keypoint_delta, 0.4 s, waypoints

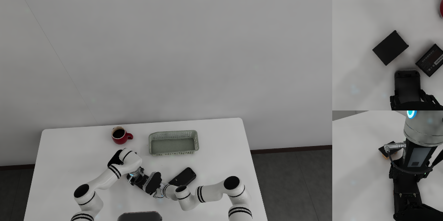R -90 1234 255, -49 81 31, 53 -1 85, 0. L -149 1241 290, 1 100 0, 53 -1 85, 59. Camera 1275, 0 87 49, 100 0 0

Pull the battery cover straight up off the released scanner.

R501502500501500497501500497 L499495500491499489505499511
